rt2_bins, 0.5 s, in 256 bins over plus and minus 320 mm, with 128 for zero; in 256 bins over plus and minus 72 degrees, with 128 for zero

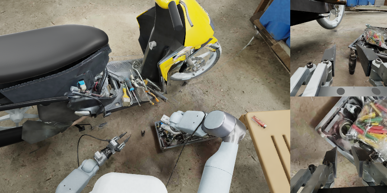R 476 -176 144, 0 0 -100, 90 -43 0, 25. L 455 102 169, 76 -64 -9, -64 -77 -1, 34. Camera 50 -22 1434, 48 3 -88, 10 -100 2

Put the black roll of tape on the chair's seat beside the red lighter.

0 127 131 103 128 128 128 195 128 128 128 128 128 128 169
